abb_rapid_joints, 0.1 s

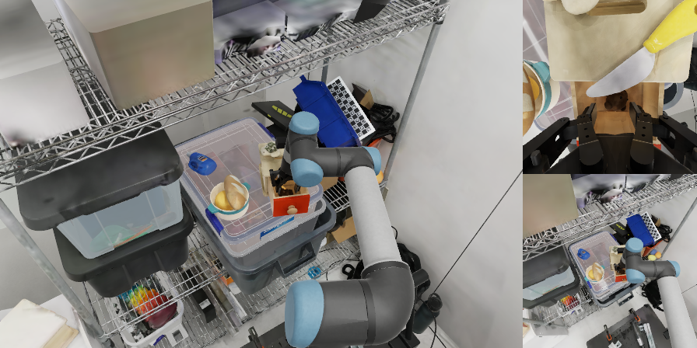R joints -207 -83 84 -95 -84 -7, 571 -113 345, 10 6 -99, -34 -94 -9, 47. Camera -99 352 1318, 58 -32 -74, -48 -88 1
MoveAbsJ [-207.1,-82.9,84.3,-95.1,-84.3,-6.6], vmax, fine, tool0;
g_MoveTo 47.0;

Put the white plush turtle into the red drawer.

MoveAbsJ [-206.9,-84.3,82.1,-95.9,-84.3,-6.3], vmax, fine, tool0;
g_MoveTo 48.1;
